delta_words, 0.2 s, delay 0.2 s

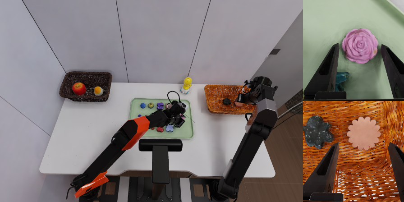R 556 826 565, 9 90 42, 98 1 -22, 61. L 183 880 481, 50 75 44, 66 0 -75, 54. Camera 900, 1 83 56, 100 -2 0

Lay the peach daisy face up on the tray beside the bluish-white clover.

R right 1 tipaway 0 open 1 L right 2 up 4 away 1 tipaway 0 open 1
